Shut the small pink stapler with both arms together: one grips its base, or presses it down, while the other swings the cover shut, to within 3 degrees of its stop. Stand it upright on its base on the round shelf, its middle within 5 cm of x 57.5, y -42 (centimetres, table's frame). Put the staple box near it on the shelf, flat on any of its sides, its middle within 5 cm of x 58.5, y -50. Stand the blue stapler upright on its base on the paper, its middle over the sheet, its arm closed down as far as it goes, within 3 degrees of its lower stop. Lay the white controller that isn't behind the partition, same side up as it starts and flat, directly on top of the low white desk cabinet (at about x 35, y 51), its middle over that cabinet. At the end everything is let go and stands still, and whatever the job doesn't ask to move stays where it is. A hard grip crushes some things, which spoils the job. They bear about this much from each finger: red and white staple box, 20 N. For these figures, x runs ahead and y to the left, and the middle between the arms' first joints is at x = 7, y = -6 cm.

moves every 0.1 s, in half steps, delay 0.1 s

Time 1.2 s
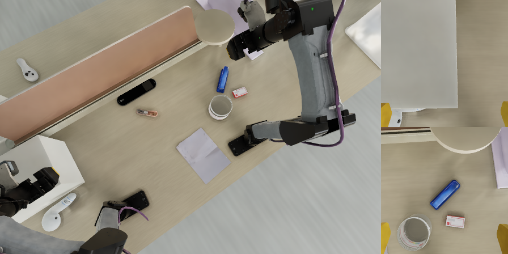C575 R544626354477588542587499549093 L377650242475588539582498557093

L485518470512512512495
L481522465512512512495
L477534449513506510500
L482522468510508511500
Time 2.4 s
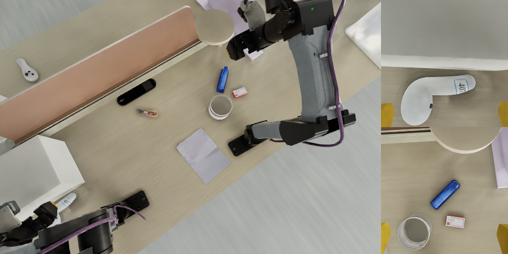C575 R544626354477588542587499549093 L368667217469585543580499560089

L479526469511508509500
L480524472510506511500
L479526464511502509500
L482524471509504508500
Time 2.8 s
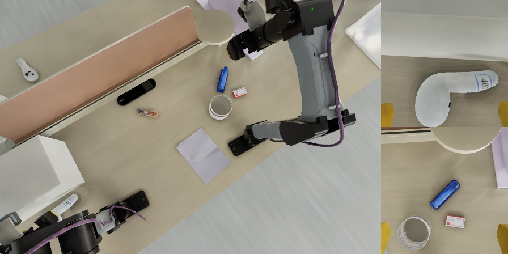C575 R544626354477588542587499549093 L365673209468584544580499560089

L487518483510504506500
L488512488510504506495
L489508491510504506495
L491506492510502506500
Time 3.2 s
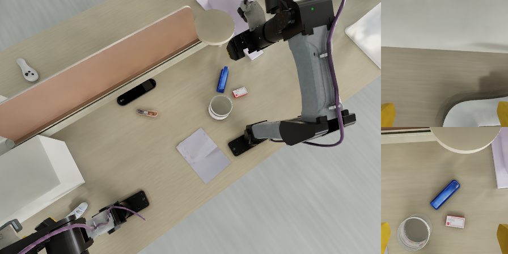C575 R544626354477588542587499549093 L363677204467583544580500560085

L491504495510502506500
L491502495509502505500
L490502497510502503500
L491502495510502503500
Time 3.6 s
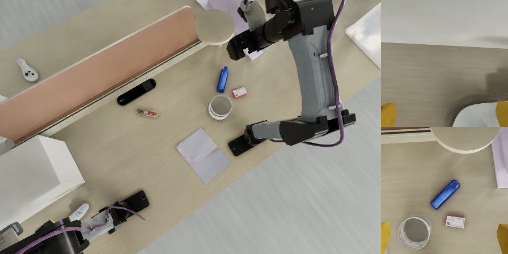C575 R544626354477588542587499549093 L362679202466583545580500560084

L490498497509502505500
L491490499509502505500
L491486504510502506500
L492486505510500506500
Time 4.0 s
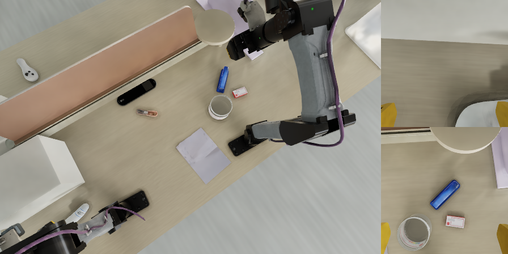C575 R544626354477588542587499549093 L362681201467583545580499560084

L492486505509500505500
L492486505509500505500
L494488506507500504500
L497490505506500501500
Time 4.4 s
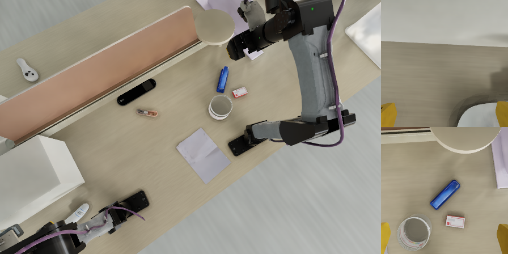C575 R544626354477588542587499549093 L361680201465581547580500560084

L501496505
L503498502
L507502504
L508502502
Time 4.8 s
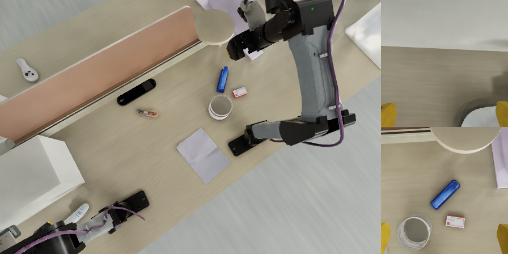C575 R544626354477588542587499549093 L360679201464580548580500560084

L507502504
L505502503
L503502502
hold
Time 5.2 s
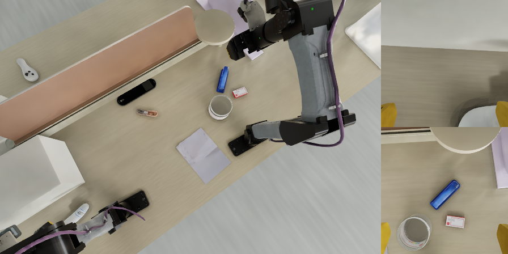C575 R544626354477588542587499549093 L360679201465580549580499560084

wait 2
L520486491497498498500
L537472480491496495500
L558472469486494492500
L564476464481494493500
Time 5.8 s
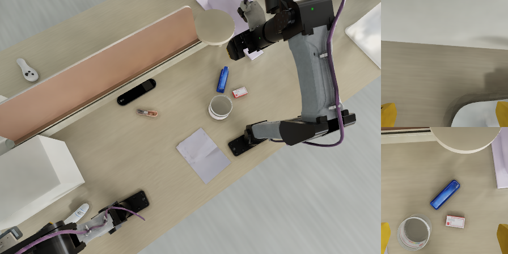C575 R544626354477588542587499549093 L363678200466581548579496562084

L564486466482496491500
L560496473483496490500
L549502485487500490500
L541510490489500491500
